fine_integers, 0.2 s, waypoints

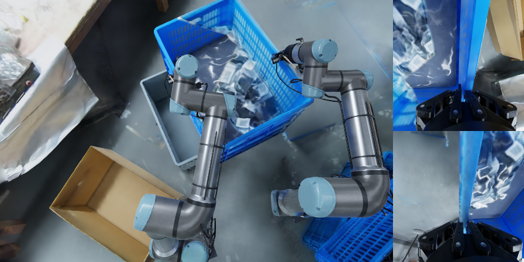R 667 -356 791, 56 6 -83, -10 99 0, 8. L 731 81 790, 42 6 -91, -10 99 1, 8. Camera 206 150 1728, 27 -5 -96, -36 -93 -6
66693,-35606,79091,-1324,25402,410,752,73108,8055,78991,-1344,27065,496,759

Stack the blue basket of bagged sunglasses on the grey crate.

68634,-24435,77888,-1175,25244,383,4,75656,18801,77879,-1223,26988,351,47
